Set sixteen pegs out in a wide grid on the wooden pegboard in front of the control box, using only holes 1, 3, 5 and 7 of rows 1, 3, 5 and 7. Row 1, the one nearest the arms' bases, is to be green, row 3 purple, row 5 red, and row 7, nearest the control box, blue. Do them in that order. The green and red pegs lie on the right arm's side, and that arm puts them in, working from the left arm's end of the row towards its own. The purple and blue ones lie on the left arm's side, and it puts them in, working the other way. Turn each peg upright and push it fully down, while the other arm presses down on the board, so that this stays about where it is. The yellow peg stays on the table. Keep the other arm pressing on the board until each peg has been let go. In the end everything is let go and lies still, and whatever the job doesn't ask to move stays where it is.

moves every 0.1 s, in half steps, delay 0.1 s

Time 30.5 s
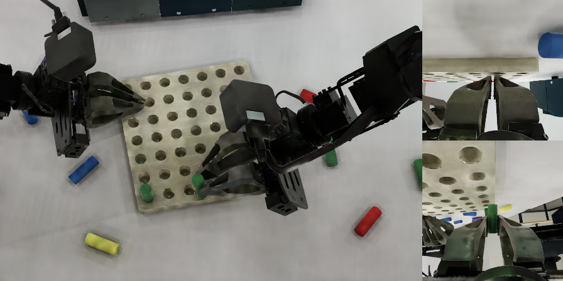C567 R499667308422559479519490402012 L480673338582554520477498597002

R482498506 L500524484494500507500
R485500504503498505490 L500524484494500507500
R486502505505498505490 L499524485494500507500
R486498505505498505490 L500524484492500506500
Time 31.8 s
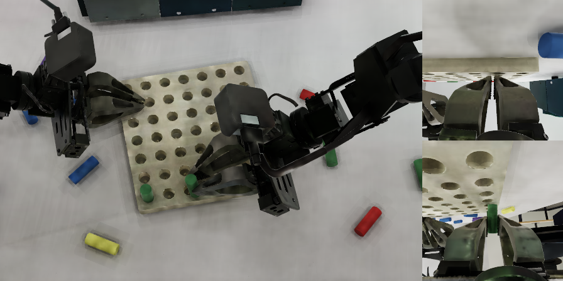C567 R497668309421557479520492402012 L480673338582554520477498597002

L500524484494500507500
L500524484494500507500
R498500501 L500524484492500506500
R497502503 L500524484492500506500
R497506503 L500524484494500507500
R497508503 L500524484494500507500
R495504505 L500524484492500506500
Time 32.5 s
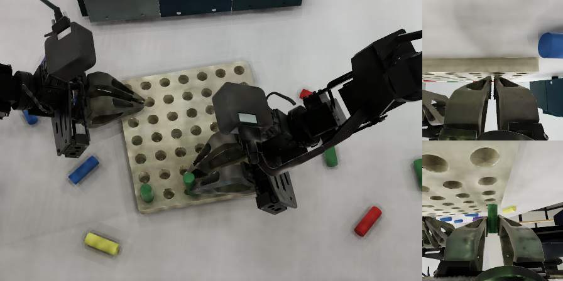C567 R496669309421557479520492402012 L480673338582554520477498597002

R496504509 L500524484492500506500
R495504505 L500524484494500507500
R498504501 L500524484494500507500
R498504501 L500524484492500506500
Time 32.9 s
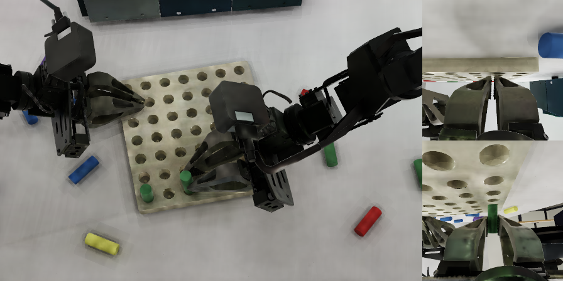C567 R495669310420557479521493402012 L480673338582554520477498597002

R498504501 L500524484492500506500
R500506502 L500524484494500507500
R500508500 L500524484494500507500
R501510502 L500524484492500506500
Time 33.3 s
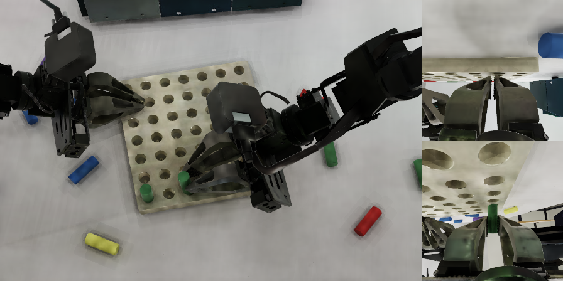C567 R495669310420557479520492402012 L480673338582554520477498597002

R501512502 L500524484492500506500
R504516499 L500524484494500507500
R505516497 L500524484494500507500
R504510499 L500524484492500506500
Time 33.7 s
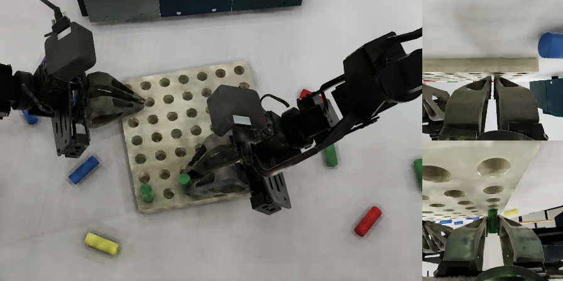C567 R495671310420557479520492402012 L480673338582554520477498597002

R504508499 L500524484492500506500
R504504499 L500524484494500507500
R504504499 L500524484494500507500
R504504499 L500526484492500506500
R504504499 L500524484492500506500
R504504499 L500524484494500507500
R504504499 L500524484494500507500
L500524484492500506500
R502502499499500498520 L500524484492500506500
R502502499499500498520 L500524484494500507500
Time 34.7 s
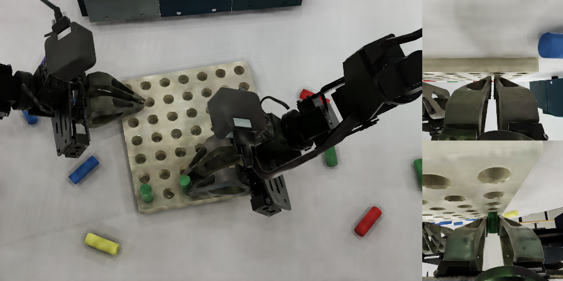C567 R495672310420557479520493402013 L480673338582554520477498597002

R500502498498500500515 L500524484494500507500
L500524484492500506500
L500524484492500506500
L500524484494500507500
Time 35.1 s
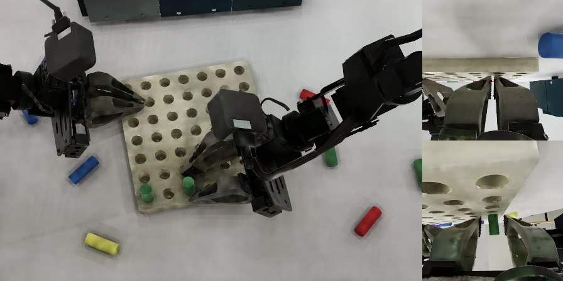C567 R495672309421558479520492402030 L480673338582554520477498597002

L500524484494500507500
R507470504497504495500 L500524484492500506500
R515444508494508490500 L500524484494500507500
R528434513492516482500 L500524484494500507500
R540444514490522475500 L500524484494500507500
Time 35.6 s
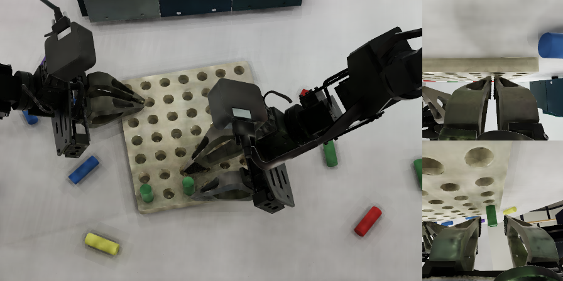C567 R497668309423560479516486402030 L480673338582554520477498597002

R552456513488526472500 L500524484492500506500
R556466514488526472500 L500524484492500506500
R561474513487526470500 L500524484494502507500
R564478516487526470500 L499524485494500507500
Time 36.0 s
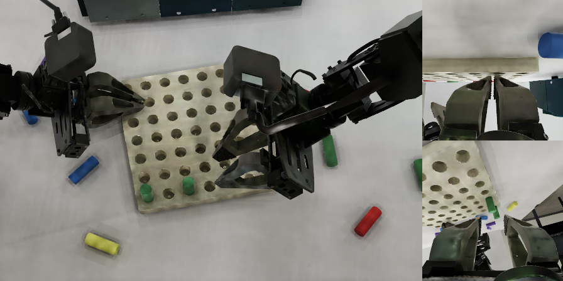C567 R505661311431571484496474404030 L480673338582554520477498597002

R565482514487524470500 L500524484492500506500
R567486514487524470500 L500524484492500506500
R567490514487526470500 L500524484492500506500
R567490514489524470500 L499524485494500507500
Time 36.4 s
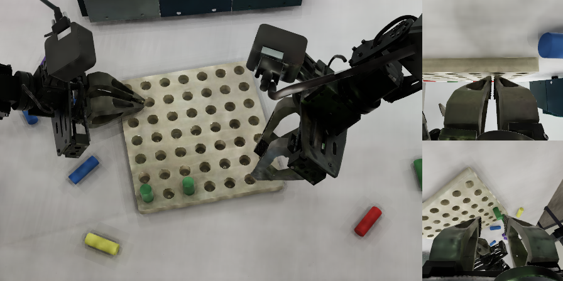C567 R516659312443581485474465410030 L480673338582554520477498597002

R567492514489524470500 L500524484492500506500
R567492514487524470500 L500524484494500507500
R564494518487524470500 L500524484492500506500
R565494522489524470500 L500524484492500506500
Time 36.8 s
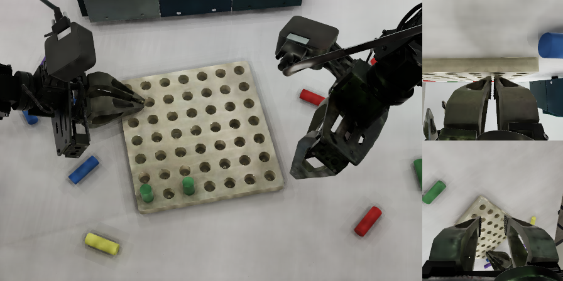C567 R528659312457589483452461421030 L480673338582554520477498597002

R564494524489524470500 L500524484492500506500
R564494526489524470500 L499524485494500507500
R562496525489524470500 L499524485494500507500
R562502523489524470500 L500524484492500506500
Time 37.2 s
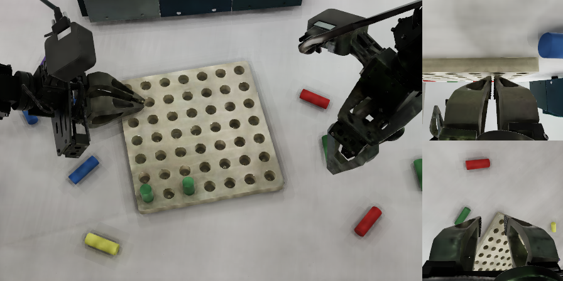C567 R540659314471593478433464435030 L480673338582554520477498597002

R563508522487526470500 L500524484492500506500
R565510520485526470500 L500524484492500506500
R563514520484524471500 L500524484492500506500
R563516522486524472500 L499524485494500507500
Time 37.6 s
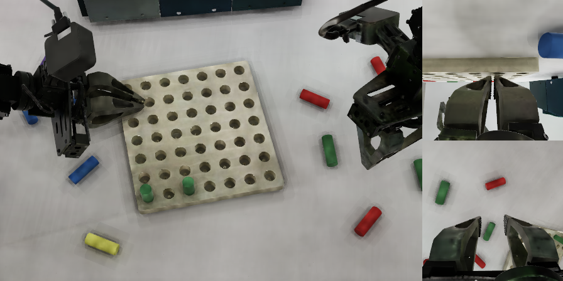C567 R551660315485595471417472452030 L480673338582554520477498597002

R559518521486524472500 L500524484492500506500
R551518519488520474500 L499524485494500507500
R539516518492514482500 L500524484492500506500
R529514515495512486500 L499524485494500507500
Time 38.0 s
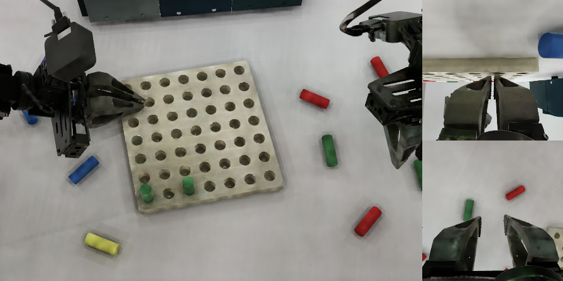C567 R560664316496593462407483467030 L480673338582554520477498597002

R523514516497510489500 L500524484492500506500
R521514515497510489500 L500524484492502506500
R515510516498506491500 L499524485494500507500
R513508514499506494500 L502524484494502507500
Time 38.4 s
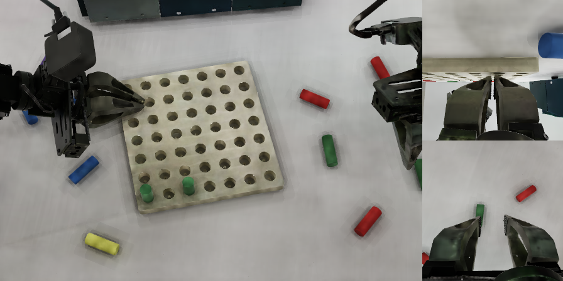C567 R564666317500591458404489475030 L480673338582554520477498597002

R511510513499506494500 L500524484494500507500
R511510515499506494500 L500524484494500507500
R509510515499504494500 L500524484494500507500
R509510515501504496500 L500524484494500507500
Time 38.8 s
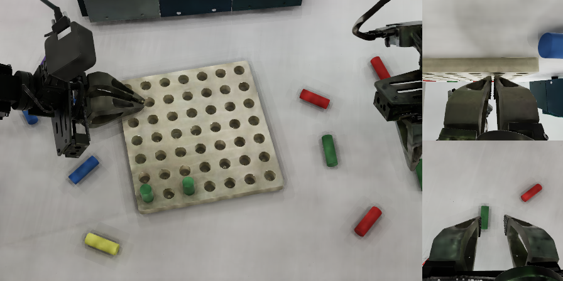C567 R566668317502589455403492479030 L480673338582554520477498597002

R507506512 L500524484494502507500
R505502512 L500524484492502506500
R501500513 L500524484492500506500
R501500513 L499524485495500505500
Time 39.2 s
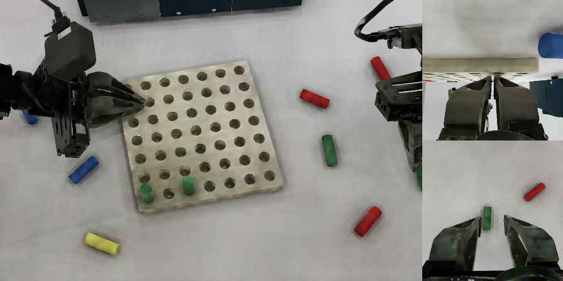C567 R567669317503589454402493480030 L480673338582554520477499597002

R501500513 L499524485495500505500
R500500510 L500524484494500507500
R501500506 L502524484494502507500
R501500504 L500524484494500507500
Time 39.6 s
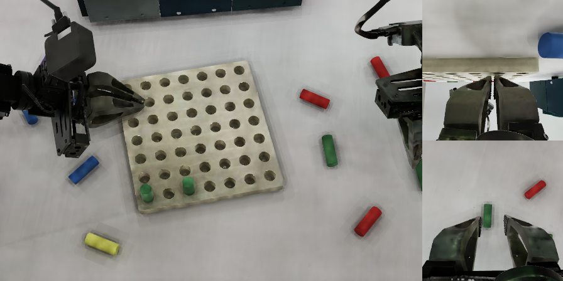C567 R567669318503589455402493480030 L480673338582554520477498597002

L499524485495500505500
L500524484492500506500
L502524484492500506500
L500524484494500507500
R504508501497504495500 L500524484494500507500
R506518499494508490500 L500524484492500506500
R506524499493510488500 L500524484492500506500
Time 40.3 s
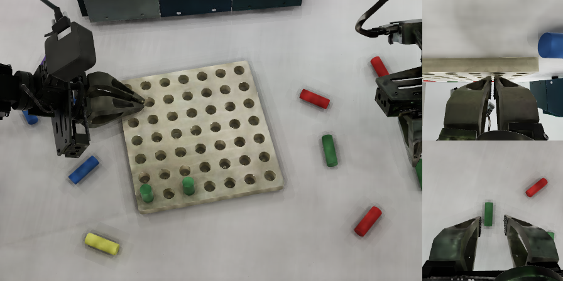C567 R568670319504589455402495482030 L480673338582554520477498597002

R504526499492508490500 L500524484494500507500
R502526499495504495500 L500524484494500507500
R500526498 L500524484492500506500
R499524498 L500524484492500506500
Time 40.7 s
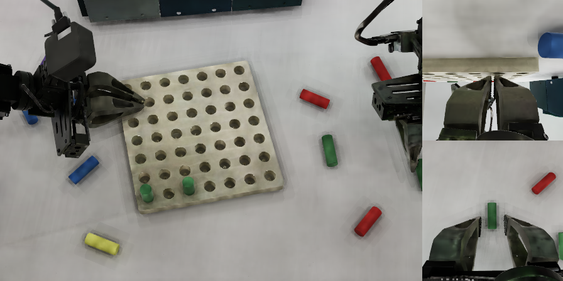C567 R569674318506587452401499486030 L480673338582554520477498597002

R498522500 L500524484494500507500
R498514500500500498470 L500524484494500507500
R499508498500500498470 L500524484492500506500
R496504499500500500484 L500524484492500506500
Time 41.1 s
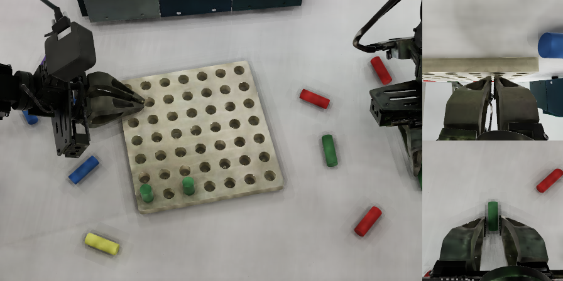C567 R569677318507587451401500486014 L480673338582554520477498597002

R496502499500500500490 L500524484494500507500
R496504499500500500490 L500524484494500507500
R496504499500500500490 L500524484492500506500
R494484499505494505490 L500524484492500506500
R494466501508490510490 L500524484494500507500
R484452500514480520490 L500524484494500507500
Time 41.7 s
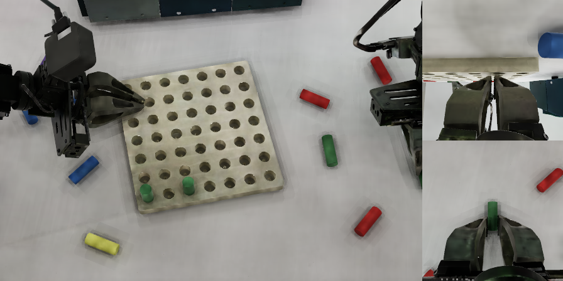C567 R569676319506588453401499485012 L480673338582554520477498597002

R478444497518476527490 L500524484492500506500
R466450494519474531490 L500524484492500506500
R461456490519472531490 L500524484494500507500
R455464491520472529490 L500524484494500507500
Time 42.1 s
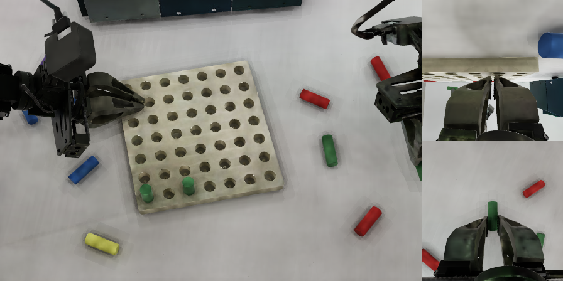C567 R565668319498593462406485469012 L480673338582554520477498597002

R449468488520472529490 L500524484492500506500
R444472486519472531490 L500524484492500506500
R443476488521472532490 L500524484494500507500
R444480486519472531490 L500524484494500507500
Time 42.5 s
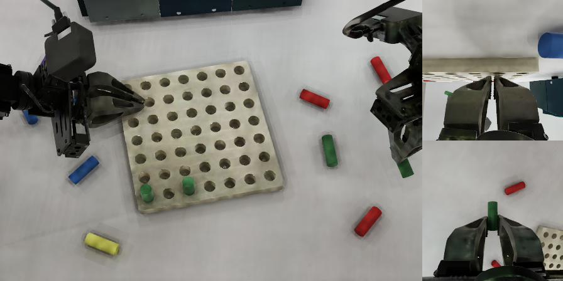C567 R557663318486595472417473451012 L480673338582554520477498597002

R442482486519472531490 L500524484492500506500
R440484485519472531490 L500524484492500506500
R439484487519472531490 L500524484494500507500
R440486485519472531490 L500524484494500507500
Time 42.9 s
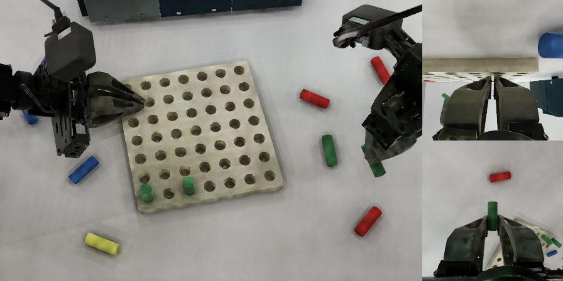C567 R547661316472594480433466434012 L480673338582554520477498597002

R440488485519472531490 L500524484492500506500
R440488485519472531490 L500524484492500506500
R438490485519474531490 L500524484494500507500
R438492483519474531490 L500524484494500507500
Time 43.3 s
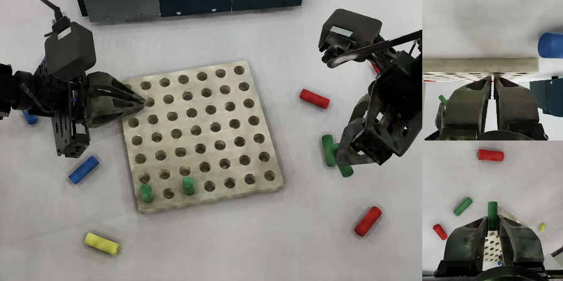C567 R538659315458589485454465419012 L480673338582554520477498597002

R438494483517472531490 L500524484492500506500
R440496483517472533490 L500524484492500506500
R441500481515474532490 L500524484494500507500
R439504479513474532490 L500524484494500507500
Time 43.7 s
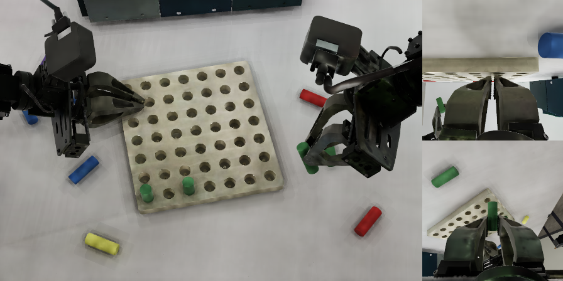C567 R528658314443582489476471407012 L480673338582554520477498597002

R440506477513474532490 L500524484492500506500
R442508478513472532490 L500524484492500506500
R442512478513472532490 L500524484494500507500
R445516480511474530490 L500524484494500507500
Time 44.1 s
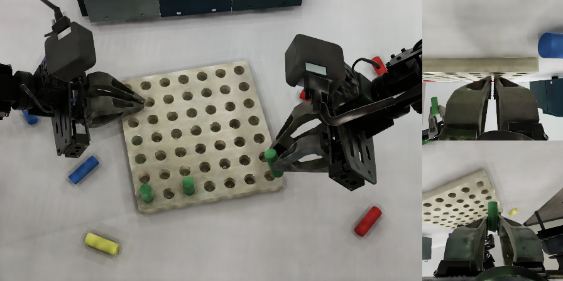C567 R519659312431571486498479402012 L480673338582554520477498597002

R449518488512476528490 L500524484492500506500
R467512492508486518490 L500524484492500506500
R477512492504488515490 L500524484494500507500
R479514493504486515490 L500524484494500507500
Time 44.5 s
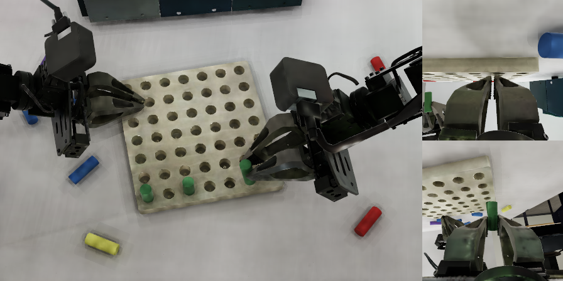C567 R512662311424563482513488402012 L480673338582554520477498597002

R483518496503488513490 L500524484492500506500
R486516499502494509490 L500524484492500506500
R490510498501496506490 L500524484494500507500
R491510496 L500524484494500507500
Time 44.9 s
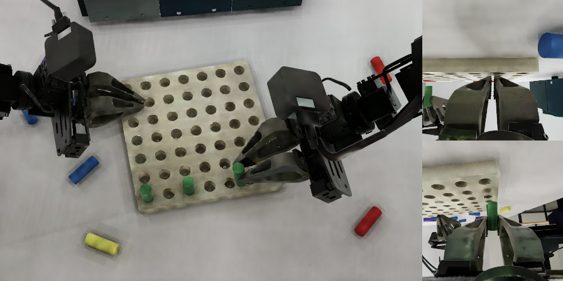C567 R511665311422559480519492402012 L480673338582554520477498597002

R491510496 L500524484492500506500
R491510496 L500524484492500506500
R491510494 L500524484494500507500
R493512494 L500524484494500507500
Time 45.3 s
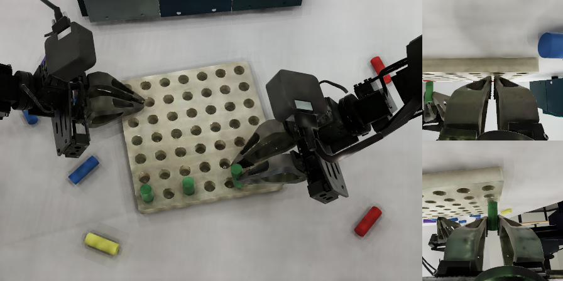C567 R510667312421558480519492402012 L480673338582554520477498597002

R494508492 L500524484492500506500
R494504492 L500524484492500506500
R496502493 L500524484494500507500
R496502493 L500524484494500507500
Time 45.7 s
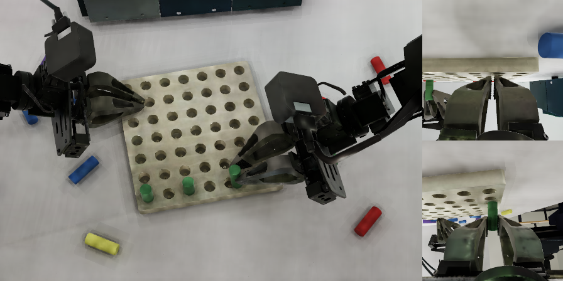C567 R510668312421558480519492402012 L480673338582554520477498597002

R496502493 L500524484492500506500
R496502493 L500524484492500506500
R496504493 L500524484494500507500
R498504493 L500524484494500507500
R498502493 L500524484492500506500
R498502493 L500524484492500506500
R496502493 L500524484494500507500
R491502494 L500524484494500507500
R490502498 L500526484492500506500
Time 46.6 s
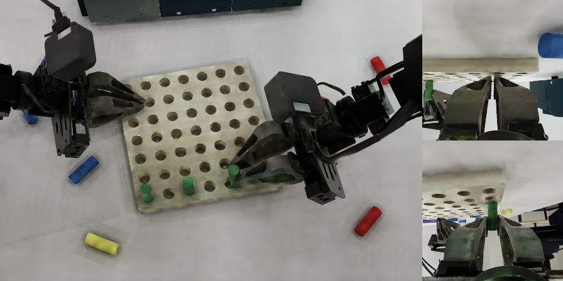C567 R509668312421557479520492402012 L480673338582554520477498597002

R494502501 L500524484492500506500
R495502503 L500524484494500507500
R497502505 L500524484494500507500
R495500503 L500524484492500506500
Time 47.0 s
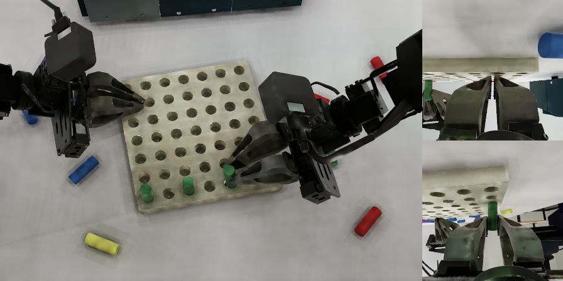C567 R508668312421557479521492403012 L480673338582554520477498597002

R497500503 L500524484492500506500
R498498501 L500524484494500507500
R496498501 L500524484494500507500
R496500501 L500524484492500506500
R496500501 L500524484492500506500
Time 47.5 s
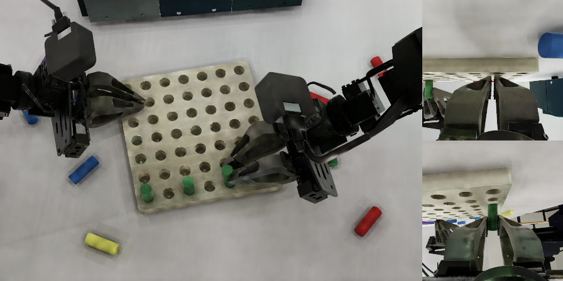C567 R507669312421558478521492403012 L480673338582554520477498597002

R498502501 L500524484494500507500
R500506500 L500524484494500507500
R500508498 L500524484492500506500
R502508499 L500524484492500506500
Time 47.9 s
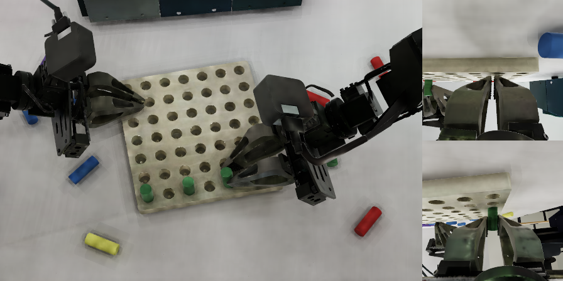C567 R507670312421558478520491402012 L480673338582554520477498597002

L500524484494500507500
L500524484494500507500
L500524484492500506500
L500524484492500506500
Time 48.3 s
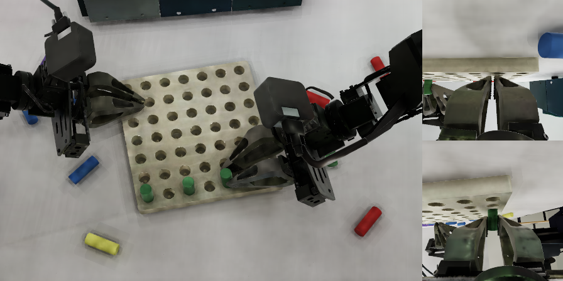C567 R507671312421557479521492402012 L480673338582554520477498597002

L500524484494500507500
L500524484494500507500
L500524484492500506500
L500524484492500506500
R502500499500502500521 L500524484494500507500
R502500499500502500521 L500524484494500507500
R503500497498500500515 L500524484492502506500
L500524484492500506500
L500524484494500507500
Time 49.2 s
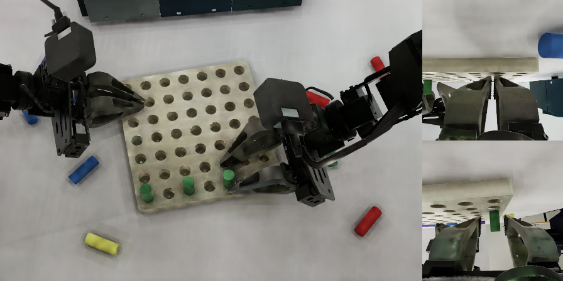C567 R507671312421558479521493402031 L480673338582554520477498597002

L500524484494502507500
L500524484494500507500
R506476501497506497500 L500524484494500507500
R511454507496510493500 L500524484494500507500
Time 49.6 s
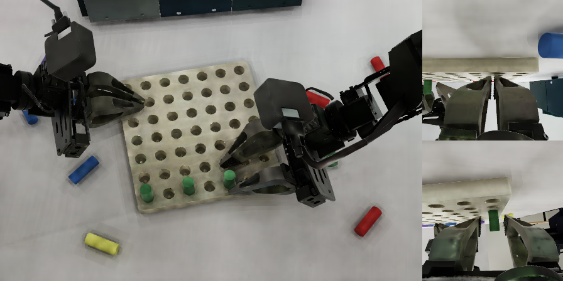C567 R507671312421558478520491402031 L480673338582554520477498597002

R514446512492516484500 L500524484492500506500
R516454512487522476500 L500524484492500506500
R519464513486526472500 L500524484494500507500
R520468511487524470500 L500524484494500507500
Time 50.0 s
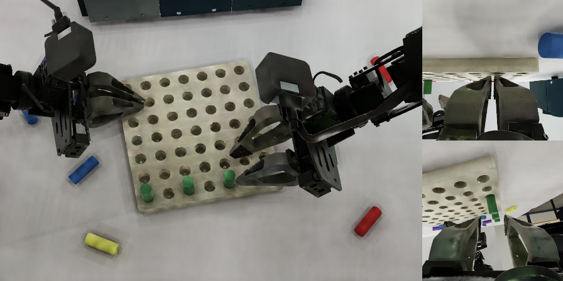C567 R510664313426564482506480402031 L480673338582554520477498597002

R520472511489522470500 L500524484494500507500
R523474514489522470500 L500524484492500506500
R525478516488524472500 L500524484492502506500
R526480519488524472500 L500524484494500507500
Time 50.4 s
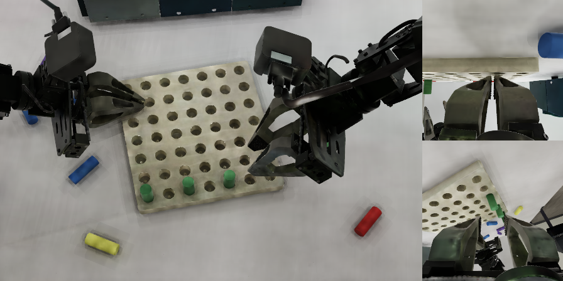C567 R515660314436575485485468406031 L480673338582554520477498597002

R525482523488522472500 L500524484494500507500
R524482528491522471500 L500524484494500507500
R525484531491522471500 L500524484494500507500
R526486529492520473500 L500524484494500507500
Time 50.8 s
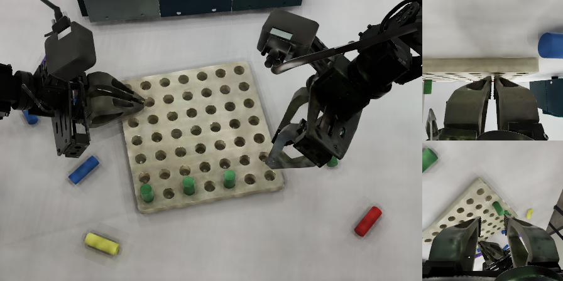C567 R520659316449584484463462416031 L480673338582554520477498597002

R526490529490520473500 L500524484492502506500
R526490529490522473500 L500524484492502506500
R525494531490522473500 L500524484494500507500
R526498529488522472500 L500524484495500505500
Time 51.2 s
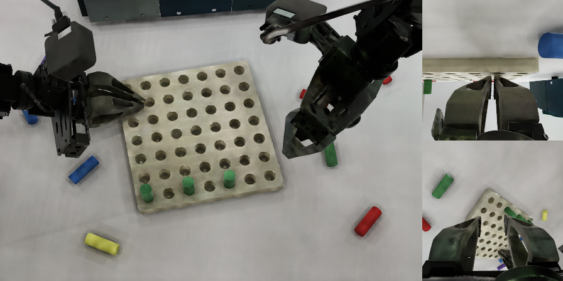C567 R526659319462591482443462427031 L480673338582554520477499597002

R526504529488522472500 L500524484494500507500
R526506527486522472500 L500524484494500507500
R524510528486522472500 L500524484494500507500
R524512527486524472500 L500524484492500506500
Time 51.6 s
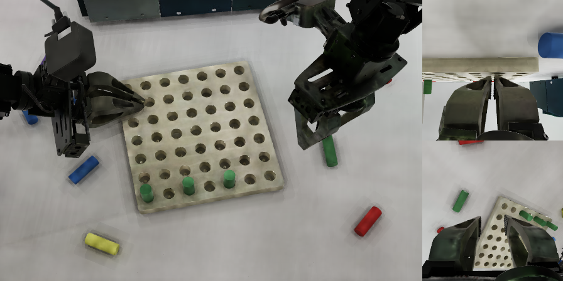C567 R532660321476594476426466442031 L480673338582554520477498597002

R522514526488524472500 L500524484492500506500
R521516526488522472500 L500524484494500507500
R517518525488522474500 L500524484494500507500
R513518522489518479500 L500524484492500506500
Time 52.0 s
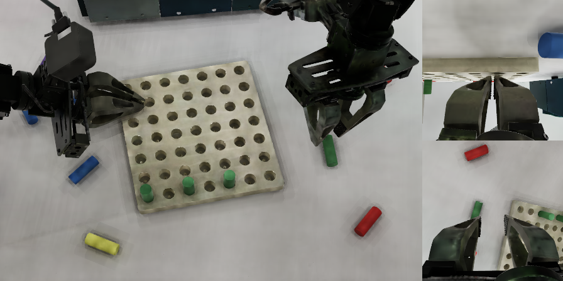C567 R537663323488594468412475460031 L480673338582554520477498597002

R507514520494514484500 L500524484492500506500
R505512520495510486500 L500524484494500507500
R503510519497510487500 L500524484494500507500
R500508516498508489500 L500524484492502506500
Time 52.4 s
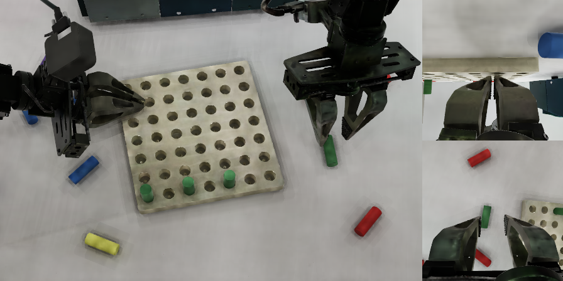C567 R539667324496592462406483470031 L480673338582554520477498597002

R498506516500506492500 L500524484492500506500
R496506516499506494500 L500524484494500507500
R494506515499506494500 L500524484494502507500
R494504515499504494500 L500524484494500507500
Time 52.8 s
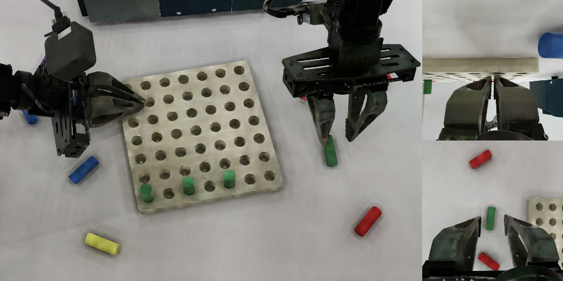C567 R540669325499591458403488477031 L480673338582554520477498597002

R492500515 L500524484494500507500
R491498512 L500524484494500507500
R490498514506498501500 L500524484494500507500
R490496514505498503500 L500524484492500506500
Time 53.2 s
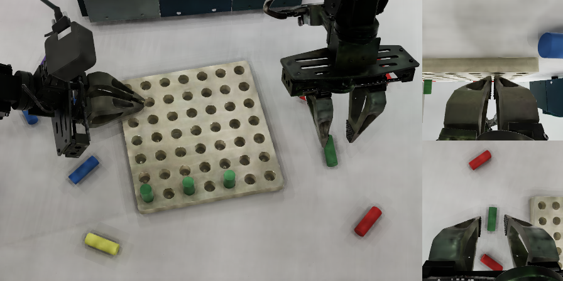C567 R541669325501590456403491479031 L480673338582554520477498597002

R492496515505498503500 L500524484492502506500
R493498511 L500524484494500507500
R494498507 L500524484494500507500
R495498505 L500524484494500507500
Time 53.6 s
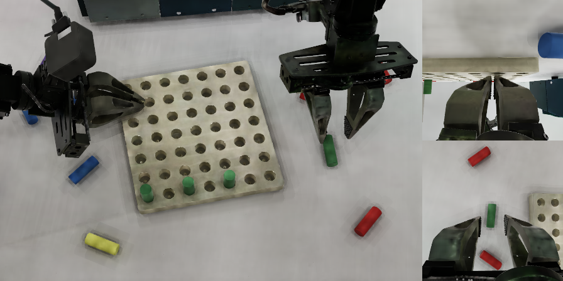C567 R540669326500591458403490478031 L480673338582554520477498597002

L500524484494500507500
L500524484494500507500
L500524484492502506500
L500524484492502506500
